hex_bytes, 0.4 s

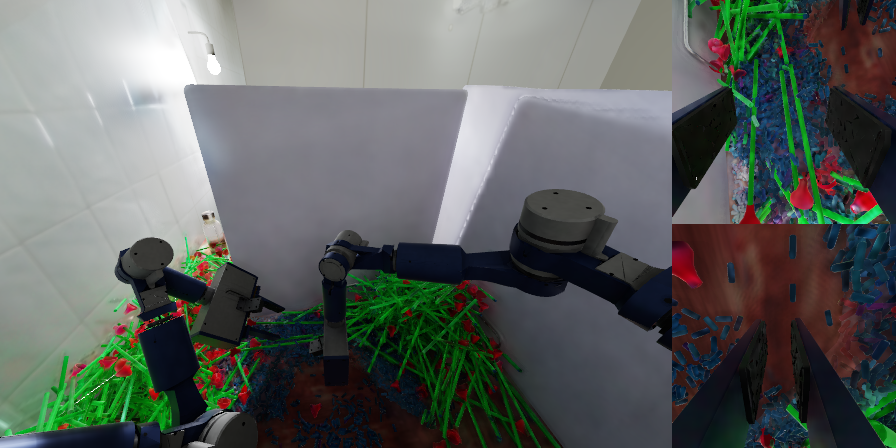R -6 556 299, 0 100 -1, -3 1 100, 15. L -152 479 370, 63 75 22, 0 28 -96, 60. Base. Camera 596, 0 49 87, 100 1 0

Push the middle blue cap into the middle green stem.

8538A18977ED7C57FCD498008008008008008004D0800800800
